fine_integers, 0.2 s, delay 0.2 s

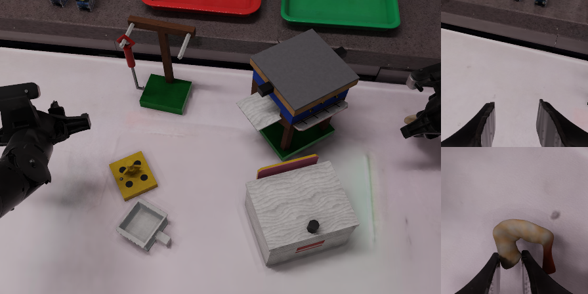R 503 -313 52, 28 16 -95, 49 -87 -1, 17. L 392 353 156, 82 27 -50, 31 -95 0, 34. Camera 2 15 752, 51 6 -86, 11 -99 0
50329,-31346,5172,-29178,-7562,-4789,1690,39164,35293,15629,-25609,-4132,-14715,3417

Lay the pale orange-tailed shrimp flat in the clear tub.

50357,-31385,5436,-29215,-7557,-4835,0,39163,35295,15627,-25616,-4121,-14719,3415
